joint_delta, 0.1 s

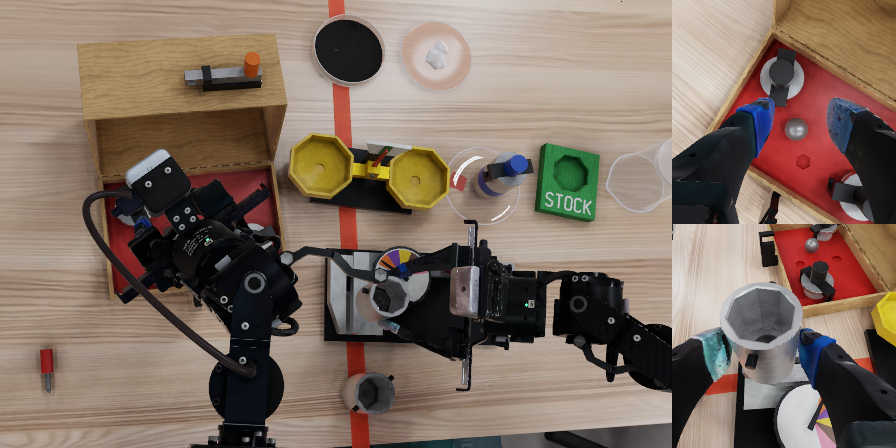R joints 28 39 -71 71 17 34 22, 233 -4 105, 11 90 -41, 99 -12 0, 40. L joints -5 -1 4 84 -6 42 47, 326 214 83, 50 37 -78, 61 -79 2, 34. Camera 152 207 873, 20 -20 -96, -4 -98 20

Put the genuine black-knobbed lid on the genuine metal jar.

R500500500500500500500460 L478511484470510519502501
